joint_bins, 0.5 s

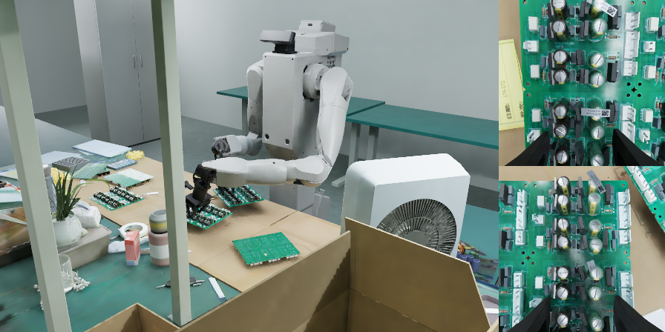R joints 14 -17 13 123 50 -45 81, 375 -92 80, 20 45 -87, 91 -41 0, 48. L joints 38 16 -52 -77 -26 45 72, 605 -66 62, 3 -33 -94, -100 -8 0, 48. Camera 1692 1201 876, -70 -62 -34, -66 75 0

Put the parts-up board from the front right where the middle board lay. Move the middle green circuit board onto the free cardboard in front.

127 127 129 127 129 125 130 79 128 128 128 128 128 128 128 78
